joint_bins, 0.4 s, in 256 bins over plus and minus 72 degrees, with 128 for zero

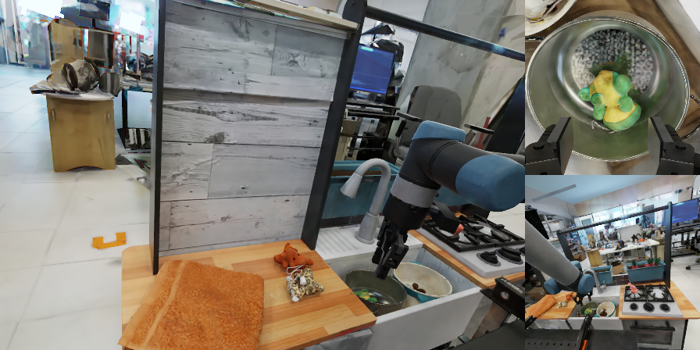R joints -193 -37 102 -155 -85 114, 627 19 134, 2 9 -100, -80 60 4, 47. Camera 266 489 490, 85 -39 -35, -36 -92 15

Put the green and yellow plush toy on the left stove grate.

128 130 127 127 128 128 139
